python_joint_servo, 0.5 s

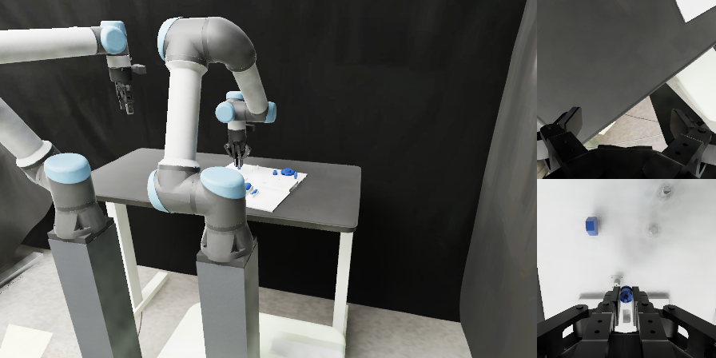R joints -178 -68 109 -131 -90 13, 552 -100 67, 0 0 -100, -20 -98 0, 12. L joints -204 -118 115 -88 -89 18, 330 253 326, 2 1 -100, -67 -74 -3, 85. Camera -807 -576 585, 90 22 -38, 24 -97 -1
right.servo_j([-3.114, -1.182, 1.898, -2.285, -1.569, 0.225])
right.gripper.move(0.012)
left.servo_j([-3.562, -2.051, 2.006, -1.543, -1.551, 0.310])
left.gripper.move(0.085)

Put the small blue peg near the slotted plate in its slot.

right.servo_j([-3.094, -1.170, 1.888, -2.286, -1.569, 0.242])
right.gripper.move(0.000)
